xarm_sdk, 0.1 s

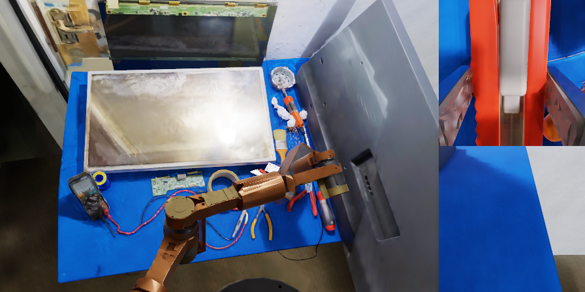R 418 -466 95, 92 -2 -38, -1 -100 2, 84. L 430 -61 26, 12 13 -98, 75 -66 0, 34. Camera 184 242 977, 37 -16 -92, -19 -98 9
right.set_servo_cartesian([418.3, -465.9, 95.5, 177.4, -67.6, 1.6])
right.set_gripper_position(847)
left.set_servo_cartesian([429.8, -60.9, 25.7, 179.8, -10.0, 48.5])
left.set_gripper_position(339)

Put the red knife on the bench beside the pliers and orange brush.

right.set_servo_cartesian([418.2, -465.9, 95.4, 177.5, -67.6, 1.5])
left.set_servo_cartesian([430.2, -60.6, 21.9, 179.9, -9.8, 48.2])
left.set_gripper_position(284)
